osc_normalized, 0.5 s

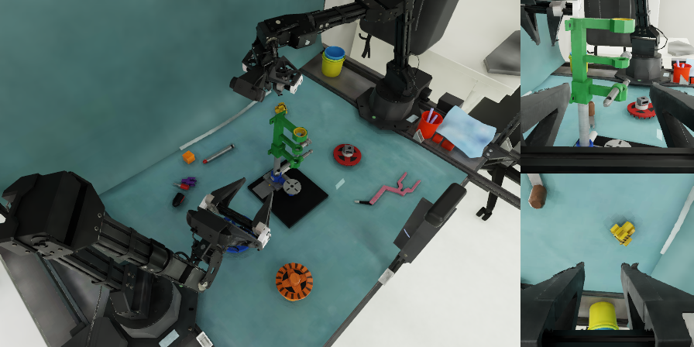R 178 -96 211, 13 -28 -95, 97 23 6, 26. L -29 174 218, 24 -96 17, -97 -24 0, 62. Camera -332 450 824, 43 -42 -80, -69 -72 0

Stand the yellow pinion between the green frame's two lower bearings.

[0.218, -0.170, -0.203, 0.055, -0.061, -0.554, 0.19, 0.000, 0.000, 0.000, 0.000, 0.000, 0.000, -0.89]
